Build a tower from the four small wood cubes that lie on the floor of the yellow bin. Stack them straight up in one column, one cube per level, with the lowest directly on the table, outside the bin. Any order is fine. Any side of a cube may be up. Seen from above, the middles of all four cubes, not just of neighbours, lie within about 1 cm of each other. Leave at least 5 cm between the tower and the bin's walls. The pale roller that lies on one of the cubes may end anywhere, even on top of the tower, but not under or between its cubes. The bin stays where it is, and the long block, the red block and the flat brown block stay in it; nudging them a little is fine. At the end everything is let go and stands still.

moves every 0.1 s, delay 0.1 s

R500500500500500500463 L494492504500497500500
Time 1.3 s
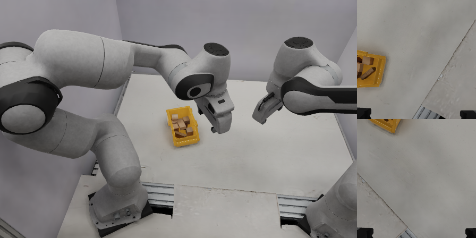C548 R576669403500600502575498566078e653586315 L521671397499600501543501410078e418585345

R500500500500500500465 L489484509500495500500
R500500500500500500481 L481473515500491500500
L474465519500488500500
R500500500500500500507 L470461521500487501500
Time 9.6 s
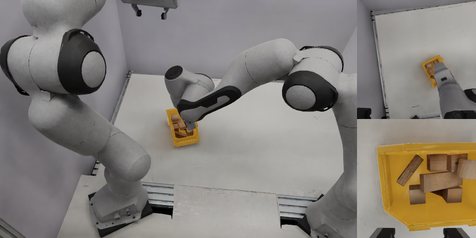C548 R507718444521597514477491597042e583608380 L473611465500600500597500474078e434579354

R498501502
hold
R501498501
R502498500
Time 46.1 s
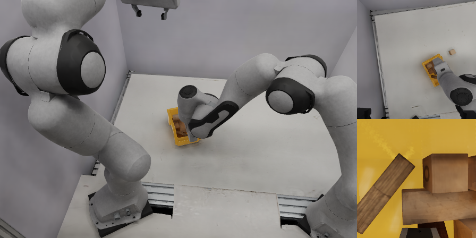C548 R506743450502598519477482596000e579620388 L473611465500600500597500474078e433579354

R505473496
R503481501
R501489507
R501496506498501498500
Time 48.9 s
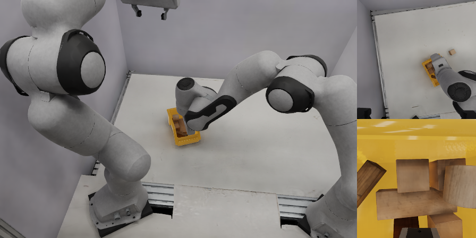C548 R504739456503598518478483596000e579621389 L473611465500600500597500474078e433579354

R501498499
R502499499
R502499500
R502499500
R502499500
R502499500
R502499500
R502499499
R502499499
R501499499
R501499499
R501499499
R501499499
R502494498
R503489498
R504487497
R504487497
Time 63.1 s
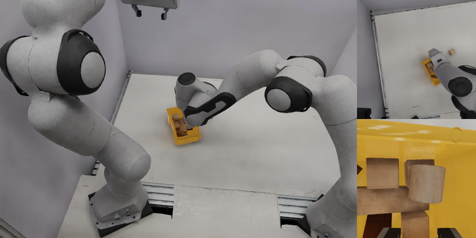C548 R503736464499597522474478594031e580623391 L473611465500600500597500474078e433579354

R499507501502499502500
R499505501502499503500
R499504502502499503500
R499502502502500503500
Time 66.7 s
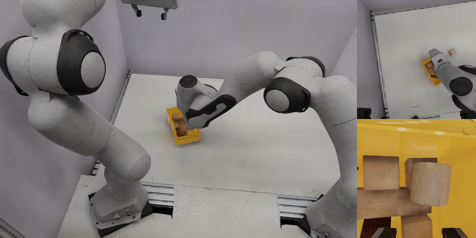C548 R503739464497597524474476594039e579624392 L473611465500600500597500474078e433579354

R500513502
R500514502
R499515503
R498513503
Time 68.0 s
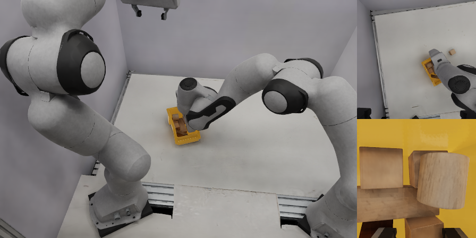C548 R504742464498597523474477594039e579626393 L473611465500600500597500474078e433579354

R498504501
R499504500
R500500500500500500500
R500500500
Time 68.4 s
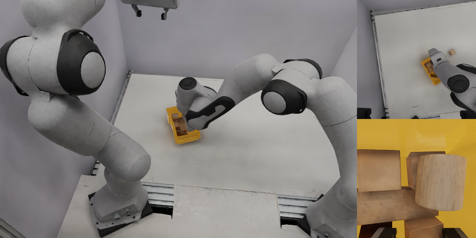C548 R503742465498597523475477594039e579627393 L473611465500600500597500474078e433579354

hold
hold
R501500499500500500481
R501500499500500500481
R501501498500500500488
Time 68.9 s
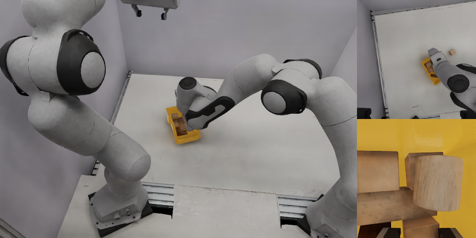C548 R503741466497597524475476594024e579627393 L473611465500600500597500474078e433579354

R504504495499500499505
R503503495
R503501496
R503501496
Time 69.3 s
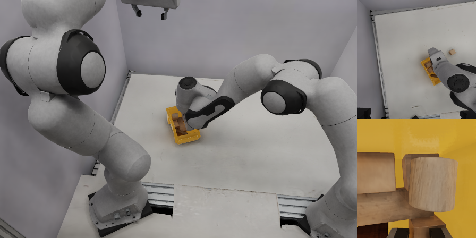C548 R502742466497597524475476594017e579626393 L473611465500600500597500474078e433579354

R504495492
R505490488
R506479484
R507469479
R508454477
R509441477
R513430482
R517423486
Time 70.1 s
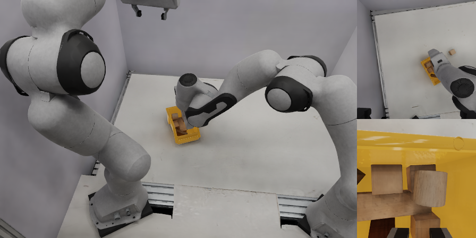C548 R501734464495597525475475593017e581621391 L473611465500600500597500474078e433579354

R531435494497501497500
R543450500496500497500
R550466505495499497500
R555481508494499497500
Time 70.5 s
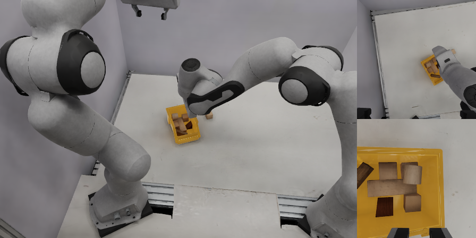C548 R508716467496597525475475594017e587611388 L473611465500600500597500474078e433579354

R555490508494499497500
R549493505494499498500
R545500503494498498500
R542505503495498499500
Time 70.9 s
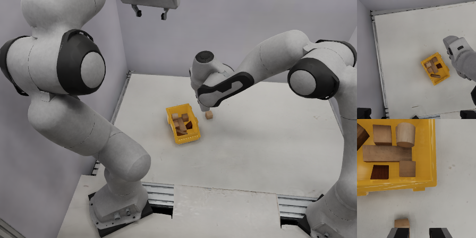C548 R522717473499598521475479595017e593608390 L473611465500600500597500474078e433579354

R531503498496498499500
R524511496497499500500
R516518495
R510516493
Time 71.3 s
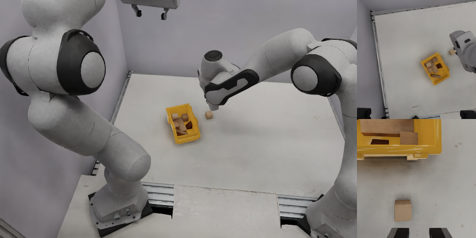C548 R530721475500598518475482595017e596609393 L473611465500600500597500474078e433579354

R506519494
R505519495
R504513496
R504511497
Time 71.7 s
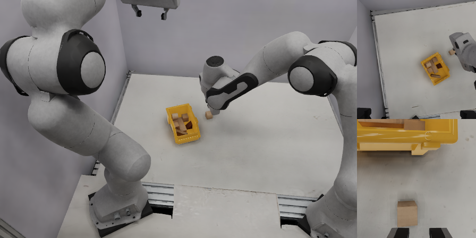C548 R531728475500599517475483595017e595611394 L473611465500600500597500474078e433579354

R503509498
R503504499
R502503499
R502502499
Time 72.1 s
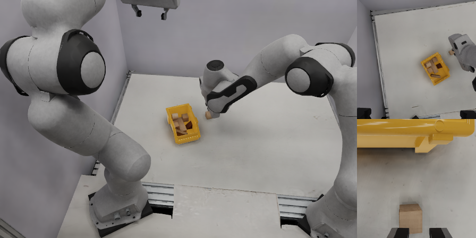C548 R532732474499599516475484595017e594613396 L473611465500600500597500474078e433579354

hold
R502498500
R502497500
R502496500
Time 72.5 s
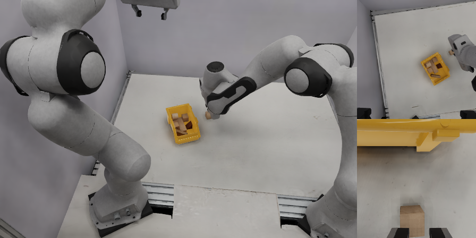C548 R532733474499599516475484595017e594614396 L473611465500600500597500474078e433579354

R502496500
R501496499
R501498498
R501500497
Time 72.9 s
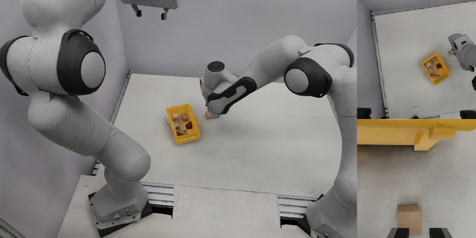C548 R532733475499598517475483595017e594614396 L473611465500600500597500474078e433579354

R501502497
R501504497
R502505497
R502506498
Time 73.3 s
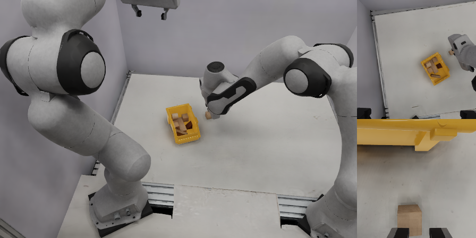C548 R532733474499598517474483595017e594614396 L473611465500600500597500474078e433579354

R501506498
R501506498
R500506498
R500505499
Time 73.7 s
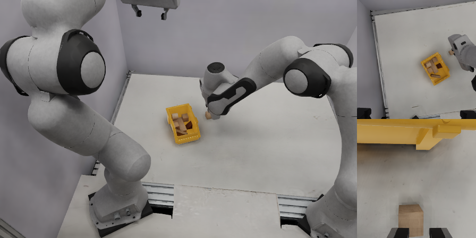C548 R532734474499598517474483595017e594614396 L473611465500600500597500474078e433579354

R500504499
R500504499
R500503499
R500503499
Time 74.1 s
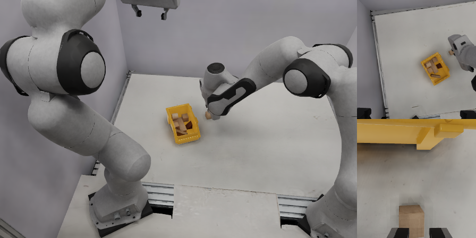C548 R532735474499598517474483595017e594614396 L473611465500600500597500474078e433579354

R500502499
hold
hold
hold
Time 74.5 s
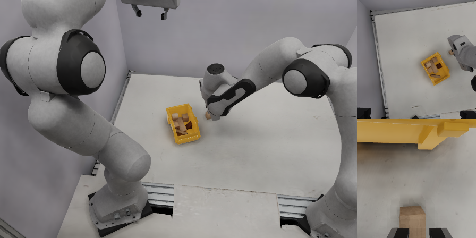C548 R532735474499598517474483595017e593614396 L473611465500600500597500474078e433579354

hold
R501491499500500500540
R502483498500500500540
R502469498500500500537
R501456498500500501516
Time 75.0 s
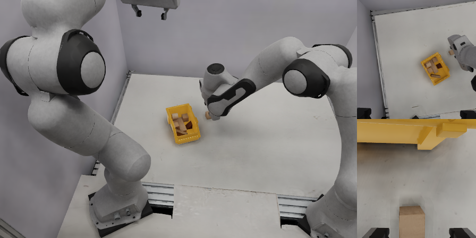C548 R532734474499598518474482595056e594614396 L473611465500600500597500474078e433579354

R490455490499499501507
R480459480
R473468473496499500500
R467480468495499499500
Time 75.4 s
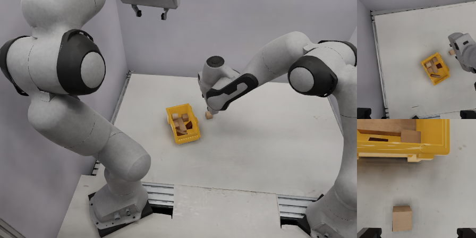C548 R526723474496598521472479594065e594610392 L473611465500600500597500474078e433579354

R464488467495500500500
R466493471495501500500
R464496473496502500500
R461498475496502500500
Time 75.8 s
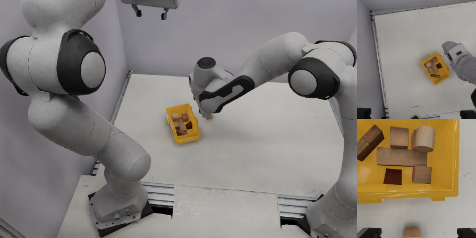C548 R517721466495598520470480593065e592608389 L473611465500600500597500474078e433579354

R469499482496502500500
R472510486496502499500
R475521489496503499500
R482530495496503499500
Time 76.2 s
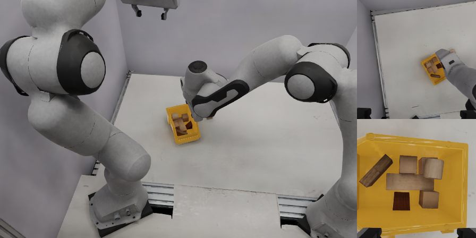C548 R508721460494598519469480593065e588610388 L473611465500600500597500474078e433579354

R487535499497503499500
R492527503498503499500
R494523506
R495518508
